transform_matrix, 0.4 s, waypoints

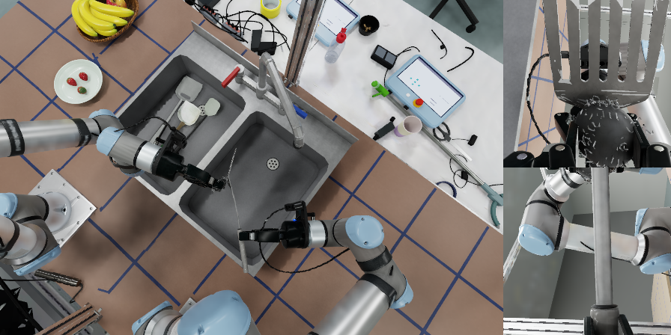R 427 -249 293, -63 75 19, -14 13 -98, 20. L 487 -112 303, 30 -94 -16, 14 -12 98, 39. Camera 492 -229 976, 13 12 -98, 64 -77 -1
right matrix: 0.765 -0.141 -0.628 0.427 0.643 0.131 0.754 -0.249 -0.024 -0.981 0.191 0.293; gripper: 0.020
left matrix: 0.942 0.144 0.303 0.487 0.321 -0.122 -0.939 -0.112 -0.098 0.982 -0.161 0.303; gripper: 0.039

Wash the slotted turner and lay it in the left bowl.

right matrix: 0.766 -0.139 -0.628 0.427 0.643 0.130 0.755 -0.249 -0.024 -0.982 0.189 0.293; gripper: 0.000
left matrix: 0.958 0.141 0.250 0.504 0.268 -0.126 -0.955 -0.112 -0.103 0.982 -0.158 0.300; gripper: 0.000
